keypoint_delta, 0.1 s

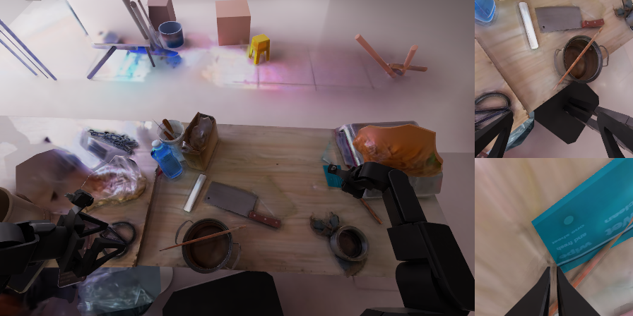R 426 728 259, 4 100 9, 53 -9 84, 7. L -290 484 53, 50 84 19, 77 -34 -53, 92. Base. Camera 745, 0 88 47, 100 -1 0

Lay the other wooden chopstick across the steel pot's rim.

R497500505504500503499501496 L500500500497502503503498498 B500500500
